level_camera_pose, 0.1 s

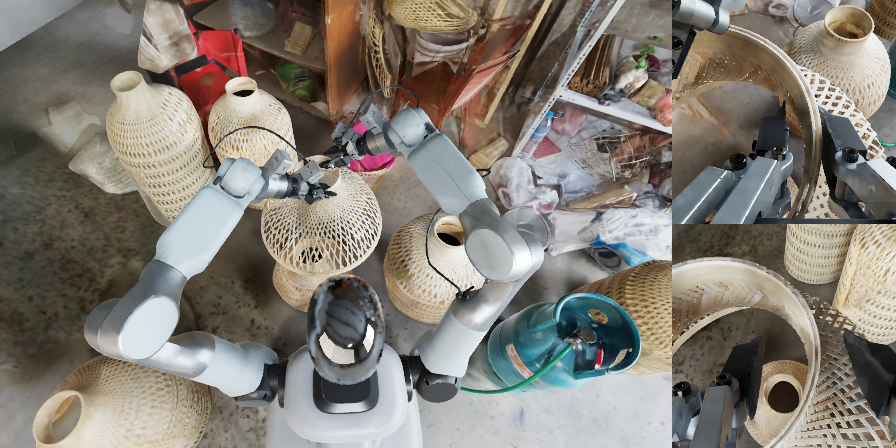R -45 769 654, -73 64 24, 34 3 94, 50. L -13 787 550, 69 65 33, 43 0 -90, 17. Camera 1651, -1 87 49, 100 1 0
R489692414427564524534503594050 L497697388569565533543500410017

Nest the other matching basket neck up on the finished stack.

R496682413427563527536501593051 L497697388569565533543500410000
